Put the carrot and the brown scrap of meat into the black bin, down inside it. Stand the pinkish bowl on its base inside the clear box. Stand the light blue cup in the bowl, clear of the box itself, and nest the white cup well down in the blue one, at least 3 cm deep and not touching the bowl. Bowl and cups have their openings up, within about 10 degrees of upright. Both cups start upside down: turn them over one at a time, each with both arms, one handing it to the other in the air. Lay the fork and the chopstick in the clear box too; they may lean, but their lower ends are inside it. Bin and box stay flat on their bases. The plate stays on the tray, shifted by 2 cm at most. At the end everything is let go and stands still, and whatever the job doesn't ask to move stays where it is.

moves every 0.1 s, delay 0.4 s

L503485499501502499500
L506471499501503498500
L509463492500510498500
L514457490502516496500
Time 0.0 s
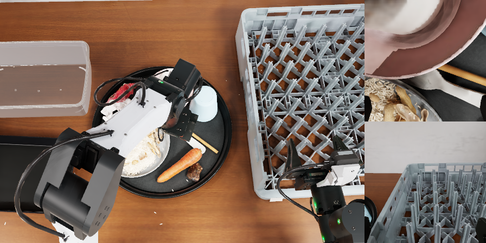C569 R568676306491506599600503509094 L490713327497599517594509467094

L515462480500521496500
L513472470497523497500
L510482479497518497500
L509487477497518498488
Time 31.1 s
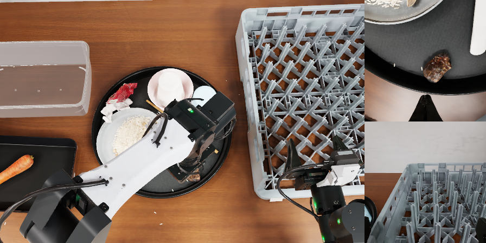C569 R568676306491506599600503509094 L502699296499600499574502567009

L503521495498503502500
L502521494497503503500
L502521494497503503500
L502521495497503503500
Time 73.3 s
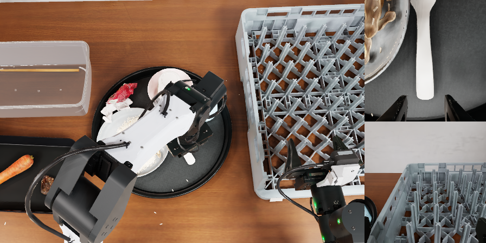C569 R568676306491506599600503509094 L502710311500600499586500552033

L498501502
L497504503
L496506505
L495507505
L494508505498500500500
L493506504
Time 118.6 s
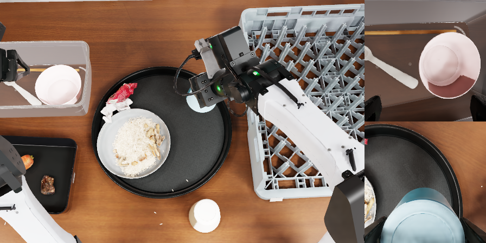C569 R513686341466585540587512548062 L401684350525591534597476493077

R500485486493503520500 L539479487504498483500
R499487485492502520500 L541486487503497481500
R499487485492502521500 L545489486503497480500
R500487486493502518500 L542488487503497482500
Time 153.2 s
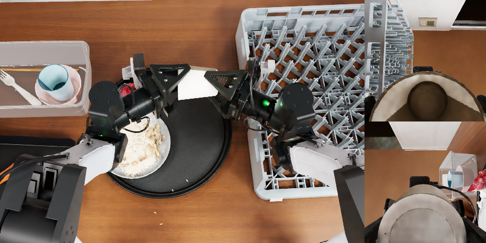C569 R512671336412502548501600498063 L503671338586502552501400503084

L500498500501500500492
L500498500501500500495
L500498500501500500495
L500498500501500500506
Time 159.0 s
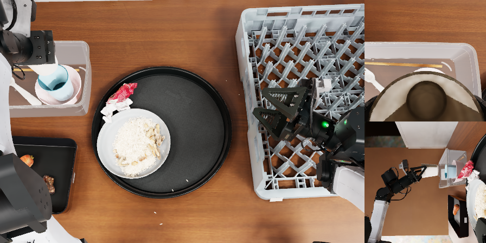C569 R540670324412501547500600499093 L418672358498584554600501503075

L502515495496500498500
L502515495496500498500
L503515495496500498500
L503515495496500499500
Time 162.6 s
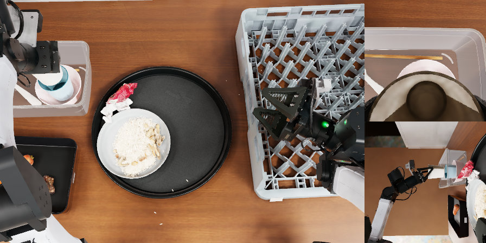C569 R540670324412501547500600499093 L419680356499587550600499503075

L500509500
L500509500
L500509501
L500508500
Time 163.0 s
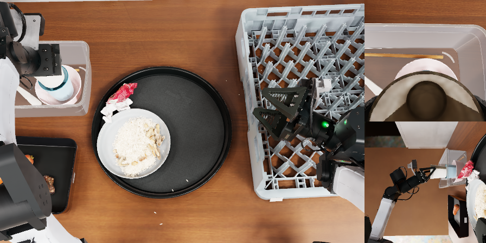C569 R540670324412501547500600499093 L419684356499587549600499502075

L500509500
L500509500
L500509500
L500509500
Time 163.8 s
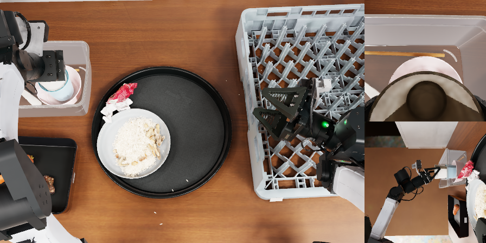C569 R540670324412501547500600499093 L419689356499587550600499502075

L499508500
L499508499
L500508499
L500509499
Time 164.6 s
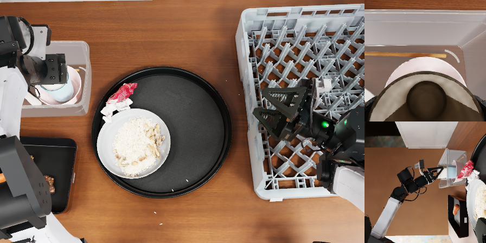C569 R540670324412501547500600499093 L419693356499586551600499502075

hold
hold
hold
L500500500500500500519
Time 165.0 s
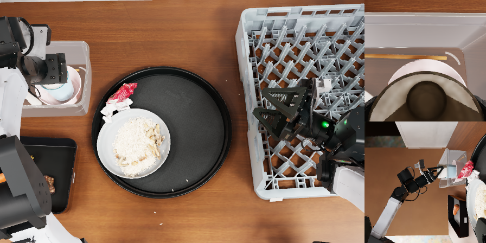C569 R540670324412501547500600499093 L419693357499586552600500502075

L500500500500500500519
L500500500500500500511
hold
hold
hold
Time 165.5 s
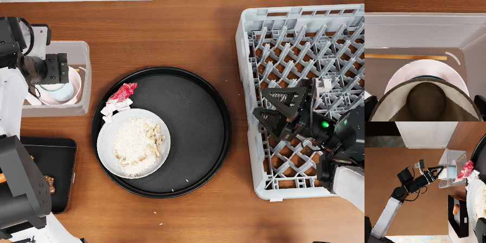C569 R540670324412501547500600499093 L419693357499586552600500502082

L500485495501500501500
L500469490503500501500
L499450483505500502500
L498429480509500503500
L498435473509500503500
L499450470507501502500
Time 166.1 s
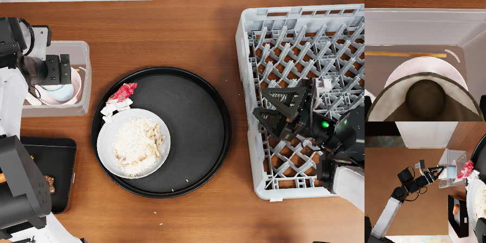C569 R540670324412501547500600499093 L419694355500587550600499502092

L500469469504501501500
L502482469
L502486473
L502483477
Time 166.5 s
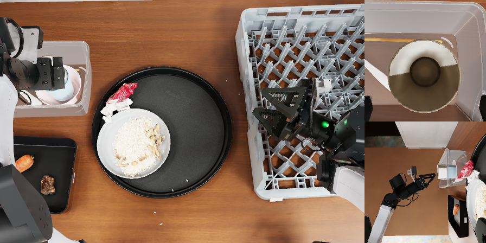C569 R540670324412501547500600499093 L419681346499586550600499503092

L501482481503501501500
L501484485503501501500
L501487490503501501500
L502489490
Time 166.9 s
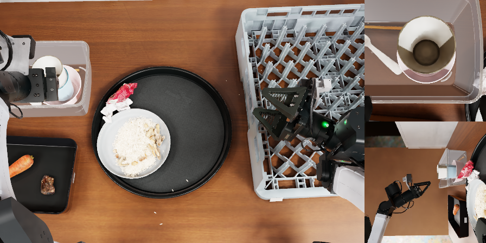C569 R540670324412501547500600499093 L419676337499587550600499503092

L502489490
L501489488
L501488489
L501488488
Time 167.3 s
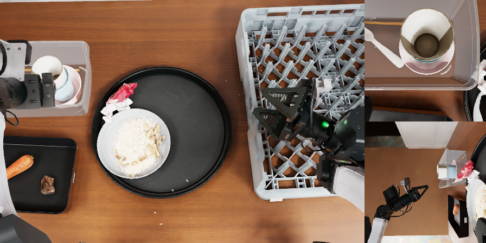C569 R540670324412501547500600499093 L419674333499586550600499503092

L501489491
L501490494
L501492497
L501493497
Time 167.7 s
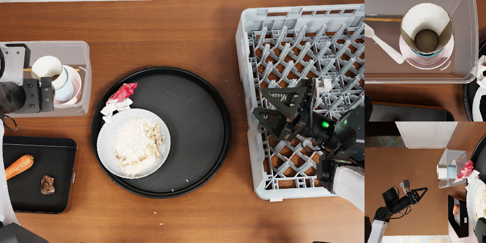C569 R540670324412501547500600499093 L419673330499586550600499503092

L501493497
L501495498
L500495498
L500495498
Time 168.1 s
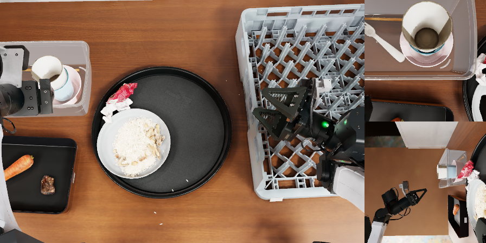C569 R540670324412501547500600499093 L419672329499586551600499503092

L500495498
L501495498
L501495498
L500496498
L500497498
L500497499
L501497499
L501497499
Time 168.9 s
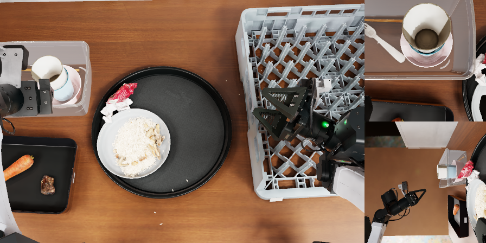C569 R540670324412501547500600499093 L419671329499586552600500502092

L501497499
L501497499
L501497499
L501498499
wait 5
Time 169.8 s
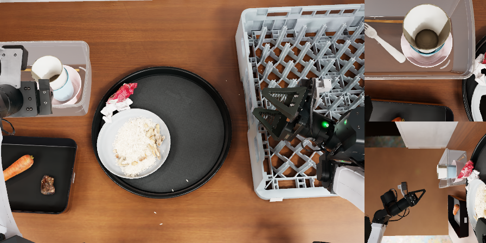C569 R540670324412501547500600499093 L419670328499585552600500502092

hold
hold
hold
hold
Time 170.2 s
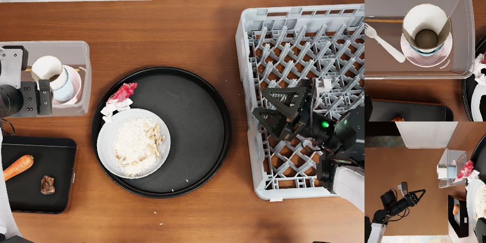C569 R540670324412501547500600499093 L419670328499585552600500502092

hold
hold
hold
hold
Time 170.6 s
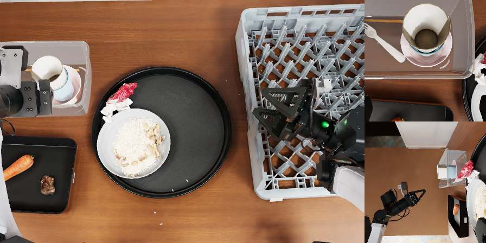C569 R540670324412501547500600499093 L419670328499585552600500502092

hold
hold
hold
hold
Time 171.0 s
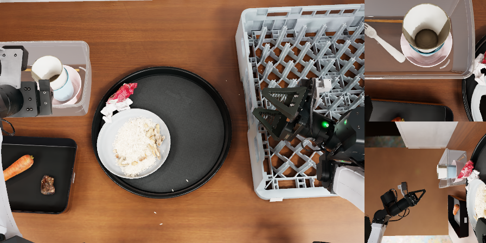C569 R540670324412501547500600499093 L419670328499585552600500502092

done
